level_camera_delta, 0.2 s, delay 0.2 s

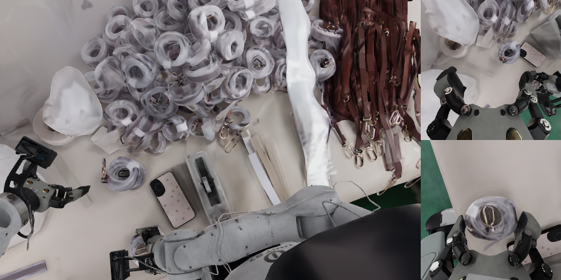R -182 977 -101, -51 86 -4, -14 -4 99, 107. L -340 773 83, 24 82 52, 91 0 -42, 120. Camera 1002, 0 98 21, 100 0 0

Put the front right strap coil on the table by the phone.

R502511500500500500513 L500500500500500500501
